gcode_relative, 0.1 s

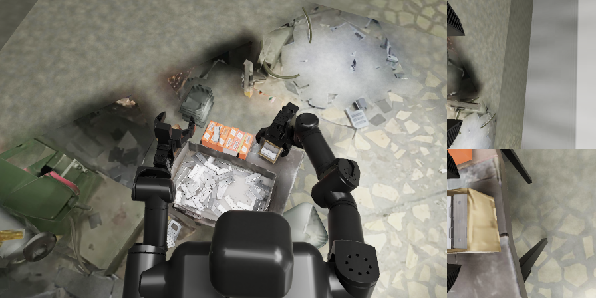R 513 -134 25, -13 10 -99, -53 -85 -1, 94. L 583 224 217, 96 -16 -25, -16 -99 1, 94. Camera 17 45 1310, 36 1 -93, 1 -100 -1

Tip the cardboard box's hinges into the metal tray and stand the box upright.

T1 G91 G1 X-0.5 Y0.6 Z-3.1
